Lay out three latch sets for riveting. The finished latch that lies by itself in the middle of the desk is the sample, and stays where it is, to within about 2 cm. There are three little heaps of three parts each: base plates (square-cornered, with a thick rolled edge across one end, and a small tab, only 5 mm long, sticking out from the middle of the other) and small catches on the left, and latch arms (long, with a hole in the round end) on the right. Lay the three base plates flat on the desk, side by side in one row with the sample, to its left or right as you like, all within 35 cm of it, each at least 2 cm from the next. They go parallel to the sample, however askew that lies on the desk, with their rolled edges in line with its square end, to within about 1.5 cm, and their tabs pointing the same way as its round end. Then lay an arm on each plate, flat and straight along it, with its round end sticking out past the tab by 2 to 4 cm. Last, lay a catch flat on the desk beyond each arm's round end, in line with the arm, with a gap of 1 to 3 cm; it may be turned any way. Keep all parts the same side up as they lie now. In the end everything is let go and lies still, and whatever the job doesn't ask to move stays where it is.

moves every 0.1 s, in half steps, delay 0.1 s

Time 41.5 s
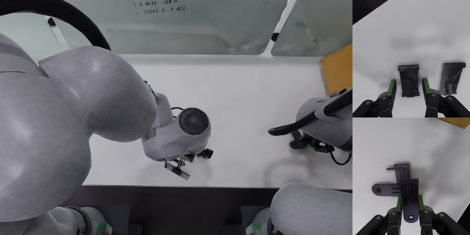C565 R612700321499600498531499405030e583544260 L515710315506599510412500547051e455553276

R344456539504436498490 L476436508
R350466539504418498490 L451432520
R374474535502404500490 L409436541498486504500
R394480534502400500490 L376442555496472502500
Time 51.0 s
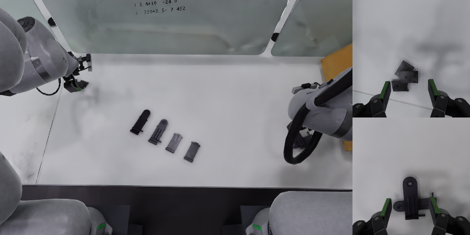C565 R613704332501600500597499525070e586546271 L398704387503599513522512403070e419560299

R502500496
hold
R496500498
R496500498
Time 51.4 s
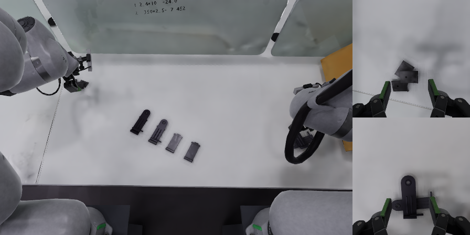C565 R614704332500600500597500526070e587546270 L398704387503599513522512403070e419560299

R498500498
R498500496
hold
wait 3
R498514498488500497478
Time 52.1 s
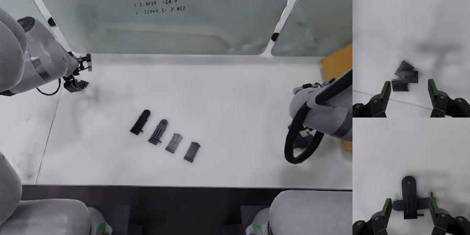C565 R614704332500600500597500526070e587547271 L398704387503599513522512403070e419560299

R498528498475500492478
R500534502477500492480
R503538510483502493490
R505532512492502495500
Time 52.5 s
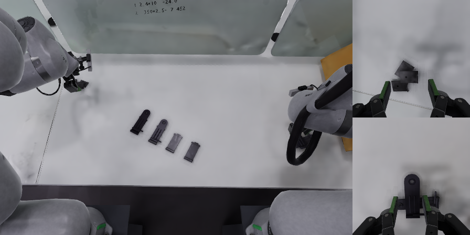C565 R612707330502600492596500527047e587548274 L398704387503599513522512403070e419560299

R507526510494502496500
R507516512
R507508514
R505504514
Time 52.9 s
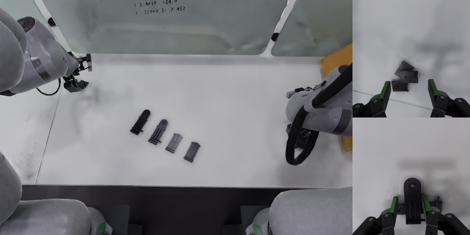C565 R613710330502599489596501527047e589549278 L398704387503599513522512403070e419560299

R505502512
R505502510
R502502506
hold
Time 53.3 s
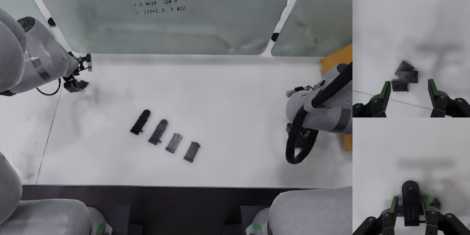C565 R613710331503599489597500526047e589550279 L398704387503599513522512403070e419560299

hold
hold
hold
hold
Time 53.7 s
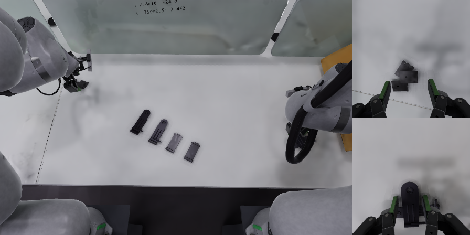C565 R613710331503599489597499526047e589550280 L398704387503599513522512403070e419560299

R500498500500500500460
R500500498500500500460
R500500498500500500460
R500500498500500500465
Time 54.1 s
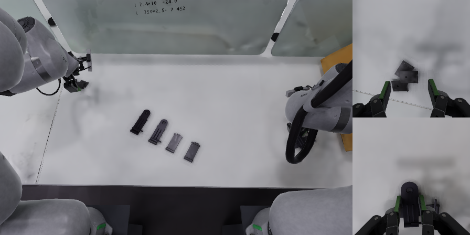C565 R613710331503599489597499526030e589550280 L398704387502599513522512403070e419560299

R500500498500500500470
R500500498500500500470
R500500498500500500470
hold
R500490498
R500482498
R500462498
R498444498
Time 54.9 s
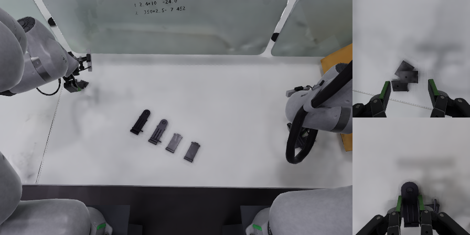C565 R613710331504599489597499526030e588549278 L398704387502599513522512403070e419560299

R470428498
R442420498
R391428496502506500490
R351438491504512502490
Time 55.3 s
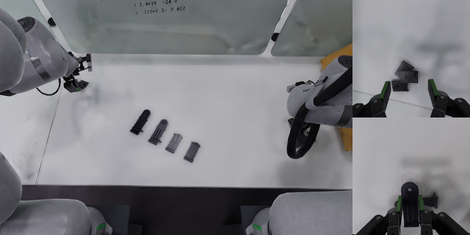C565 R609702333504599488597499525030e585547271 L398704387502599513522512403070e419560299

R320452485506526502490
R310462481506536504490
R310472479508544503490
R314478481508550503490
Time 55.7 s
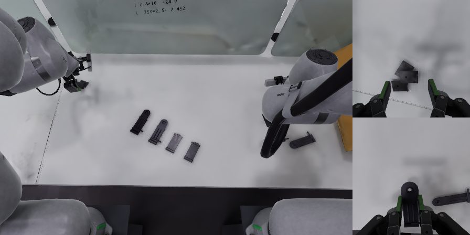C565 R581697333502600491599499511030e578544263 L398704387502599513522512403070e419560299

R318484483508552501490
R321490487510554501490
R321498491510554501490
R321502493510554501490
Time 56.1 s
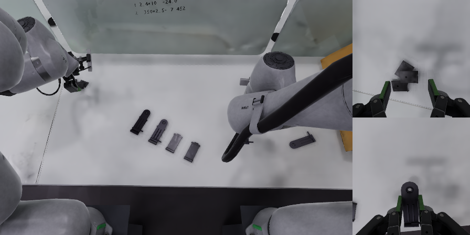C565 R553696331501600494599498485030e572544260 L398704387502599513522512403070e419560299

R319510497508552501490
R316518503506550502490
R316532505504540502490
R316542507502532504490
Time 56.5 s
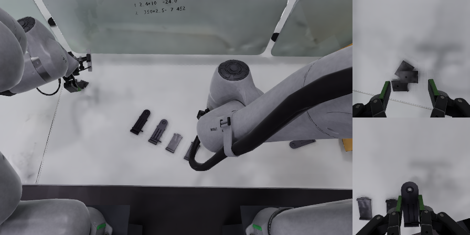C565 R527696329502600500592498461030e567545265 L398704387502599513522512403070e419560299

R336554508500522504490
R354562506498514504490
R396564507496508504490
R431562511496504504490
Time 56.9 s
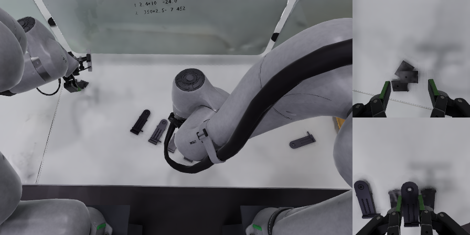C565 R506703329501600501589499454030e561550276 L398704387502599513522512403070e419560299

R463546513
R479528512
R485512509
R486502507
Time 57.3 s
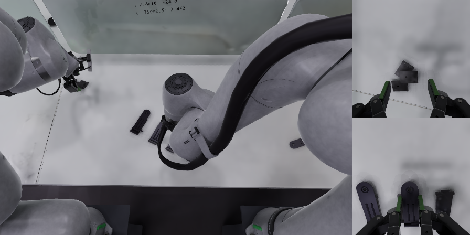C565 R502708330501600499588499453030e557554284 L398704387502599513522512403070e419560299

R488498505
R490500501
R494502500
hold
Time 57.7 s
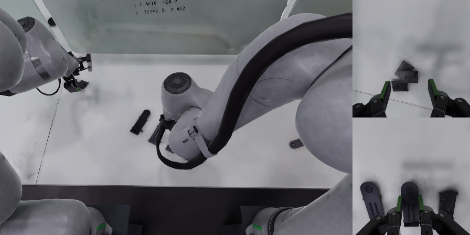C565 R501708330500600500588500453030e557554284 L398704387502599513522512403070e419560299

hold
hold
hold
hold
